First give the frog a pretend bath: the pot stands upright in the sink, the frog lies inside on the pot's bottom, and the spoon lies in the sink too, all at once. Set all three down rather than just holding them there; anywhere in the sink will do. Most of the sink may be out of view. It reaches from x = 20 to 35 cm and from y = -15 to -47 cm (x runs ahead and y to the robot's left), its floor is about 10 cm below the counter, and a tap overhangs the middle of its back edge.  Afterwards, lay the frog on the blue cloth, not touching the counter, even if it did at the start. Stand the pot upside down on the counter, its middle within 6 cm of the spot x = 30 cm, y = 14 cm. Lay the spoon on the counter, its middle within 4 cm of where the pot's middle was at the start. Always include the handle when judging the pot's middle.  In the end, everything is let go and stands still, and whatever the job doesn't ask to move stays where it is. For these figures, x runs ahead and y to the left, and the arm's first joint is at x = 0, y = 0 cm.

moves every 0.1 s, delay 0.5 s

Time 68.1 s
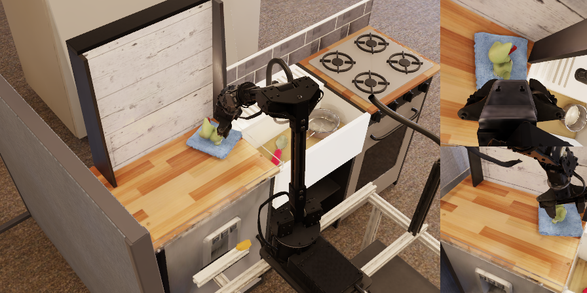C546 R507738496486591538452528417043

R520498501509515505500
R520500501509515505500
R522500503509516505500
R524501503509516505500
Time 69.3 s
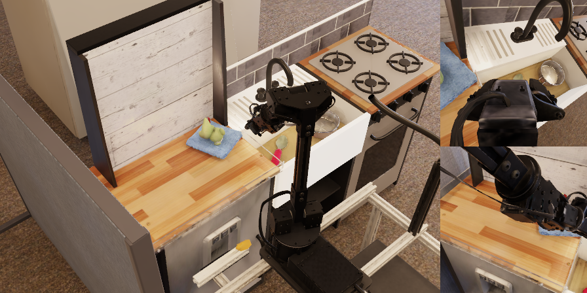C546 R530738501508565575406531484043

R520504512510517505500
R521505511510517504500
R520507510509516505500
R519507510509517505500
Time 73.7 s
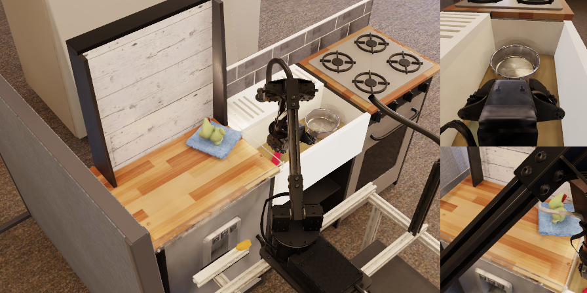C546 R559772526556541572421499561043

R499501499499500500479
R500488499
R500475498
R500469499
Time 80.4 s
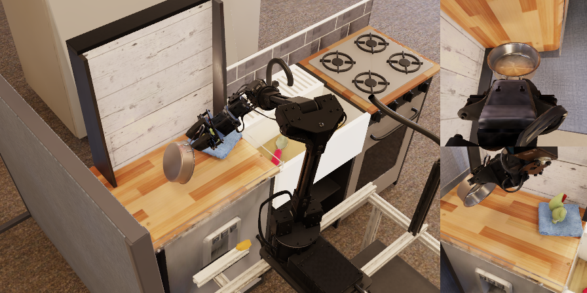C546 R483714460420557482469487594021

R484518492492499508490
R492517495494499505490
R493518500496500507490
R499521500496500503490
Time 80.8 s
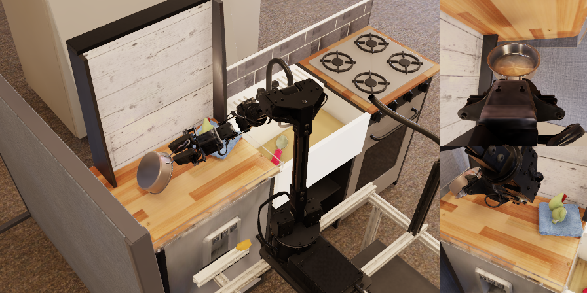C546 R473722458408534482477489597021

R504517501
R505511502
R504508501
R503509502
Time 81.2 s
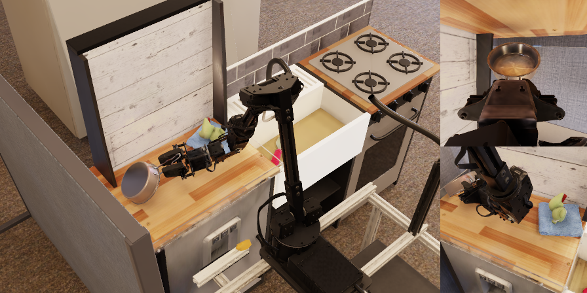C546 R467729456404520480479493597021

R504509502
R505510501
R505512501
R505513501
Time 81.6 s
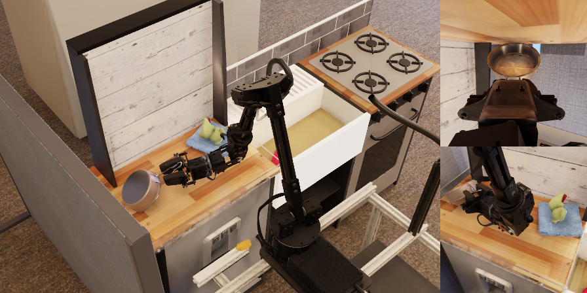C546 R468734456404517479478495597021

R505512500
R503509500499499498515
R502507500499499498515
R501506499499499499512
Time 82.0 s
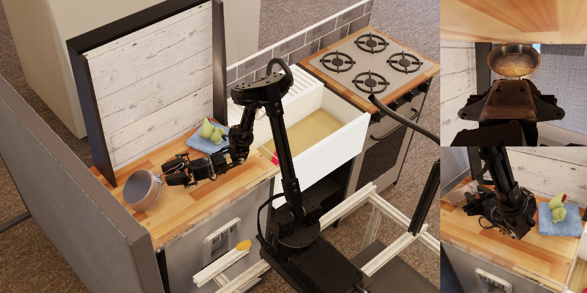C546 R469735456403514479478494597022

R500503499
R500503500
R500503500
R500503500
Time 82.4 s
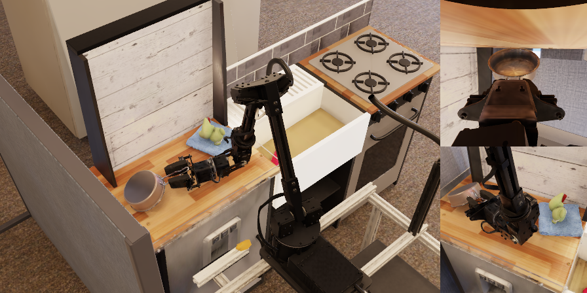C546 R470738457403515479478496598028

R500503500
R500502500
R500502500
hold
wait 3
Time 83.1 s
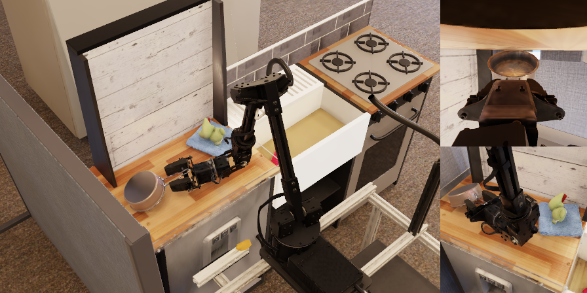C546 R470738457403516479478496598035

hold
hold
R505506500501500496500
R510512501502500492500
R514506503501500494500
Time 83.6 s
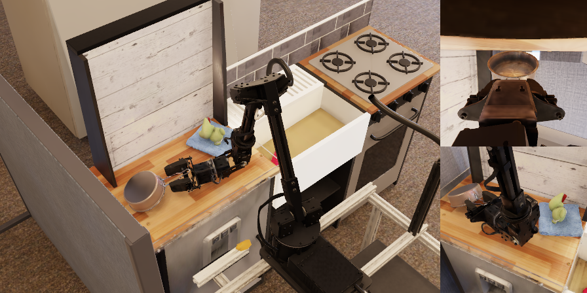C546 R470739457404516479478496597035

R515498504
R510485504504498495500
R504475501508494491500
R503469503513491490500
R506471505514490489500
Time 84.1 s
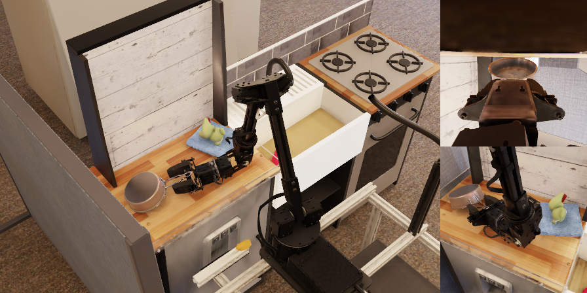C546 R473742457405523478476495597035

R514474510514490490500
R522478513514491490500
R528485516513492490500
R530490519513492489500
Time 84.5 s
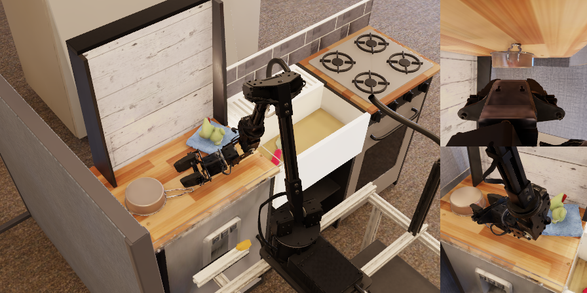C546 R477736458409533474470493595035

R529494519512491489500
R527497519512491490500
R527501521512492490500
R528504522512491490500
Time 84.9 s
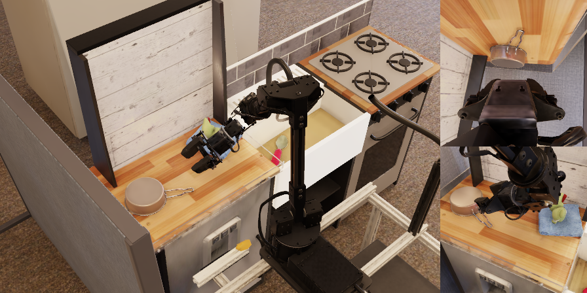C546 R483729461422554468453483587035

R517503514507494494500
R516503515506496494500
R522507520508493492500
R521506520507494493500
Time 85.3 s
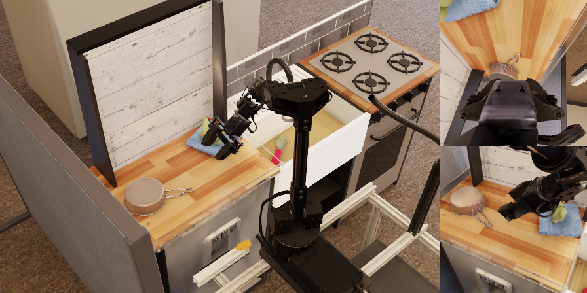C546 R496728469439574471437478574035

R520507520507494493505
R523509523508493491505
R519508519506495493500
R519508520508494493500
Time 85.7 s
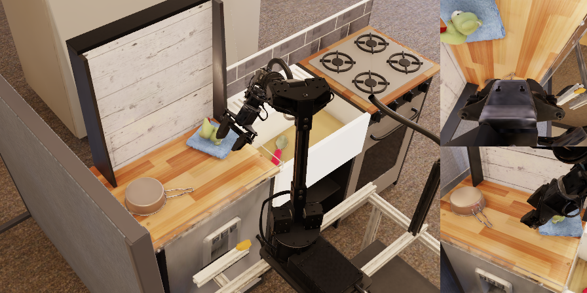C546 R504730475449582474428476566035

R523510523510491490500
R516507517507495493500
R516507516507495493500
R522509521510492491500
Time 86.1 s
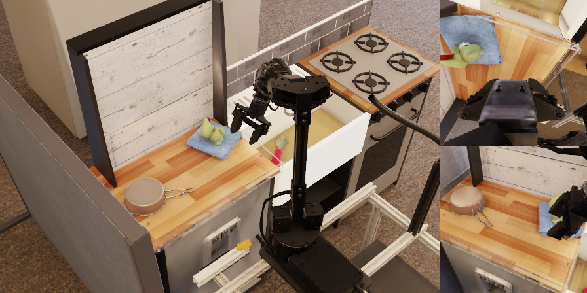C546 R513733483462590478420480556040

R515506516507495494500
R515509515507495493500
R519514519510491489500
R517523517508492492500
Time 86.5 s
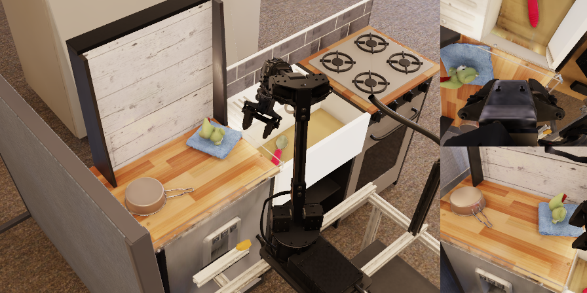C546 R521736491475596486412484546040

R515529514505495495500
R512524509502498497500
R507526505
R504529504
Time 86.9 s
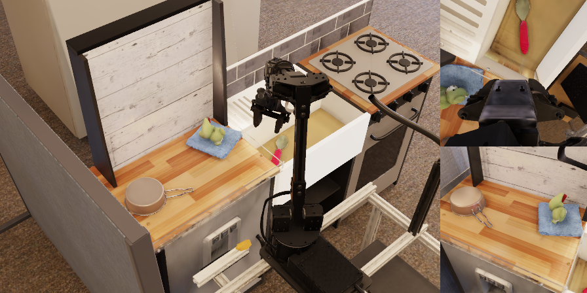C546 R529741499491600499406492533040

R503529501
R502524500
R501513500
R501510500
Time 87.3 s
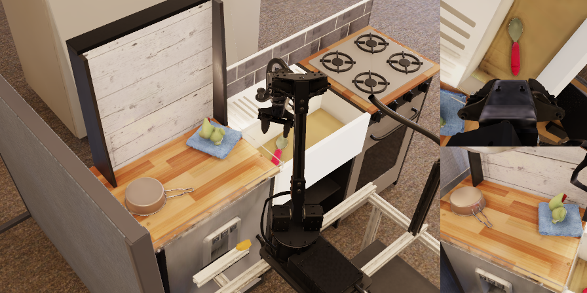C546 R534750503495600503404495529040

R501511501
R501512501
R501510500
R501508501
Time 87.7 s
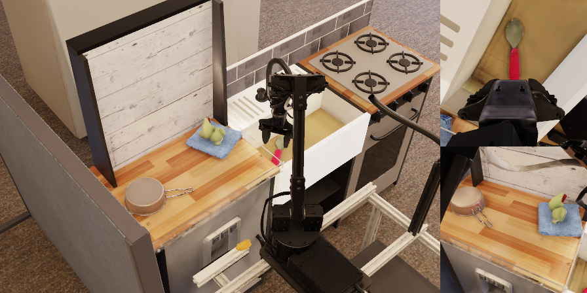C546 R535761504496600503404495529040

R501508501
R500508501
R500507501
R501505500
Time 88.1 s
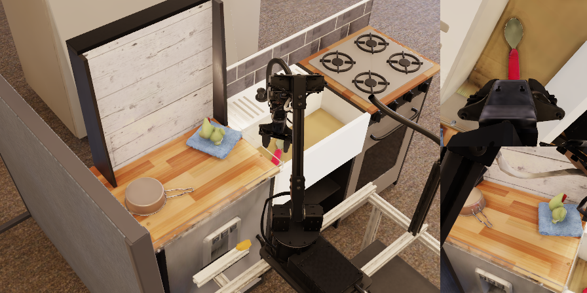C546 R535765504496600503404495529040

R501502500
hold
hold
hold
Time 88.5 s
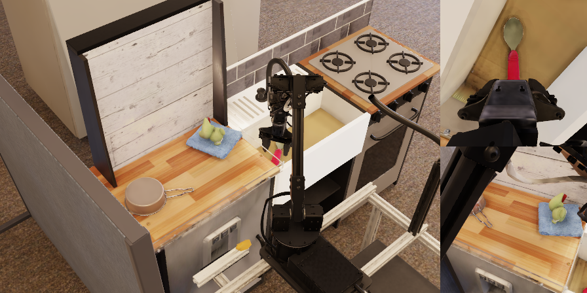C546 R535768504496600503404495529040

R500507500
R499514500
R500518499
R500519499
R500517500
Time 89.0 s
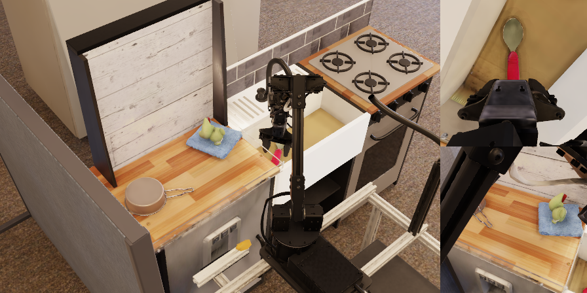C546 R535769505496600503404495529040

R500517500
R500510500500500500460
R500504500500500500460
R498502500500500500475
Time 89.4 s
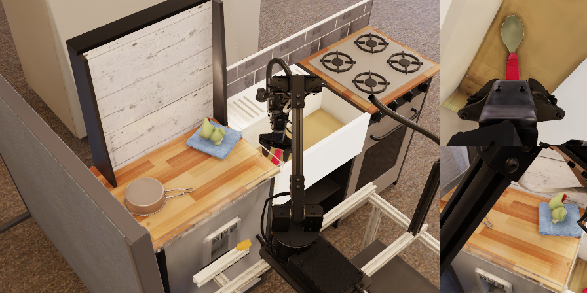C546 R535774504496600503404495528040

R498501500500500500478
R498501500500500500478
R498501500500500500478
R498486499
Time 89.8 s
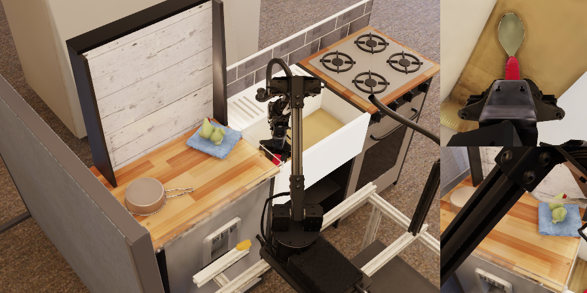C546 R536779505496600504404495528024

R499470497
R499463498
R498459501
R498475500
R498491499
R498499497
R498499497
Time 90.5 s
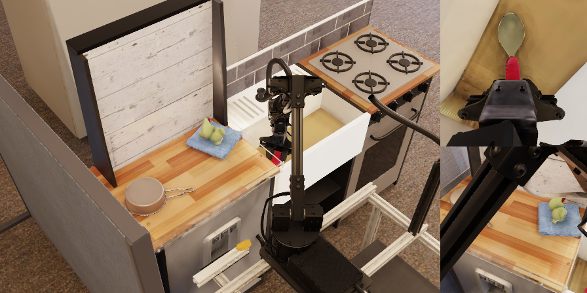C546 R536774505496600504404495528023

R498498497
R498498498
R498499498
R498498498
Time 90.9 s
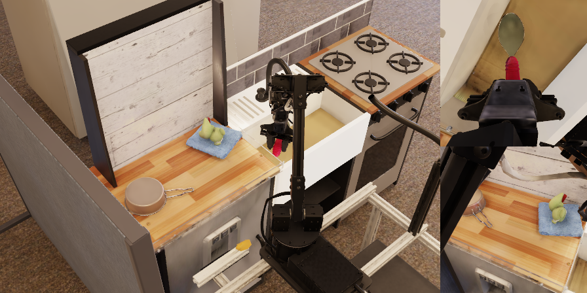C546 R536765505496600506404495528023

R498498498
R498499498
R498498498
R498498498
R498499498
R498498498
R498498498
R498499498
R498498498
R498498498
R498499498
R498498498
R498498498
R498499498
R498498498
R498498498
R498499498
R495484498500502501490
R493470497499504501490
R491455496500507501490
R489448495501508501490
R480452485501509501490
R472461475500510502490
R468478471499507502490
R469490472500505502490
R473495475500504502490
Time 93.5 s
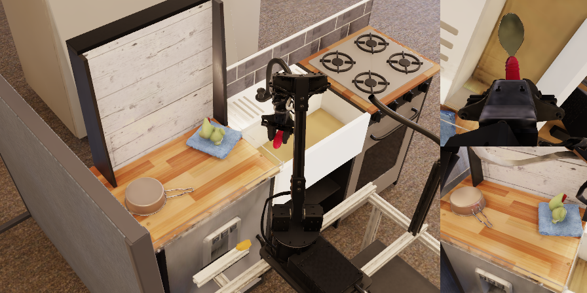C546 R536754504497600504406495535023

R474496475499504501490
R473496474500505501490
R473498473500504502490
R472498472500504502490
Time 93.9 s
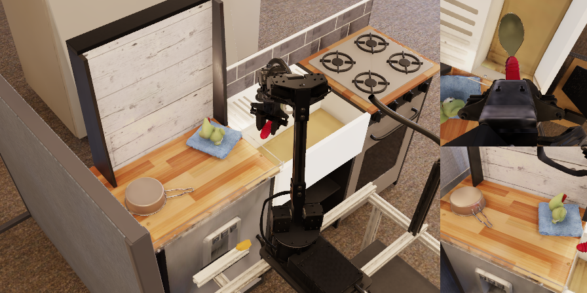C546 R526741495496600504412494547023

R472498471500505502490
R473498472500504502490
R474501473500505501490
R474504472500505501490
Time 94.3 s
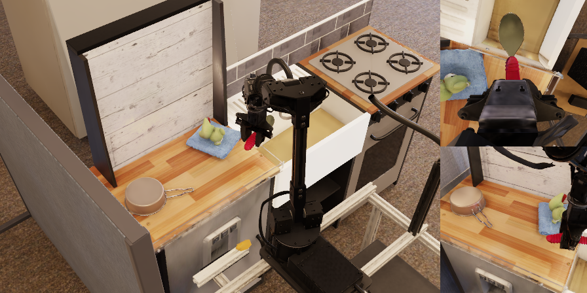C546 R516741485496600503415495553023

R476505473500503502490
R485511482
R494516491
R498517494
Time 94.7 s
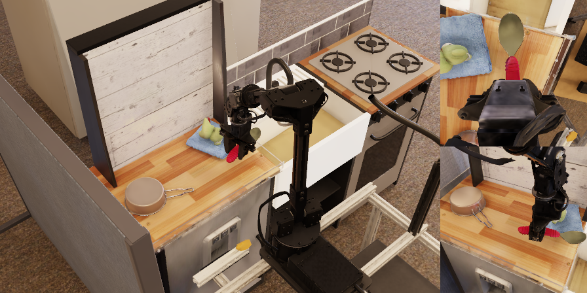C546 R505741474495600503421494561023

R499515493
R499513493
R498509495
R498508496
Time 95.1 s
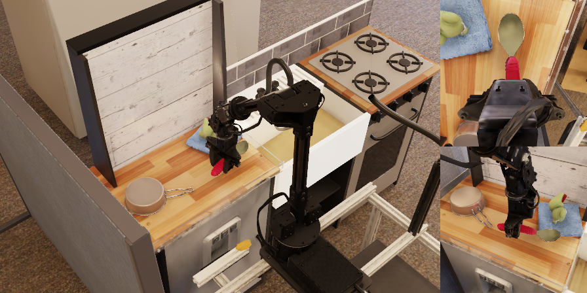C546 R499744468492599506422490562023

R499508495
R499509495
R499509495
R499507495
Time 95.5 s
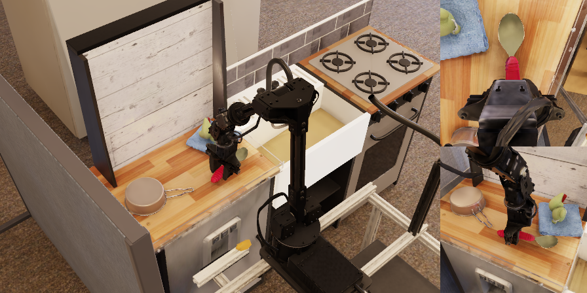C546 R499749467492600506422490562023

R499504496498501500516
R499501497499501500516
R499501496499501500512
R498501496
